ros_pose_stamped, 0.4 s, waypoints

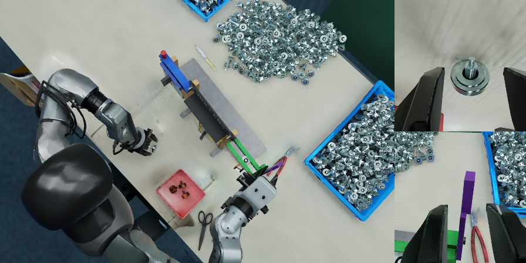R 340 -233 257, 92 3 -40, 3 -100 0, 23. L 180 47 20, 18 -36 -92, 92 39 3, 37. Camera 201 -133 1013, 11 12 -99, 72 -69 0
right_pose: {position: {x: 0.3395, y: -0.2334, z: 0.2570}, orientation: {x: -0.835, y: -0.011, z: -0.550, w: 0.010}}
right_gripper: {position: 0.0234}
left_pose: {position: {x: 0.1799, y: 0.0467, z: 0.0198}, orientation: {x: 0.543, y: 0.815, z: -0.102, w: 0.178}}
left_gripper: {position: 0.0373}

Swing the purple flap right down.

right_pose: {position: {x: 0.3622, y: -0.2357, z: 0.2490}, orientation: {x: -0.831, y: -0.007, z: -0.555, w: 0.007}}
right_gripper: {position: 0.0237}
left_pose: {position: {x: 0.1940, y: 0.0470, z: 0.0698}, orientation: {x: 0.543, y: 0.815, z: -0.106, w: 0.173}}
left_gripper: {position: 0.0235}
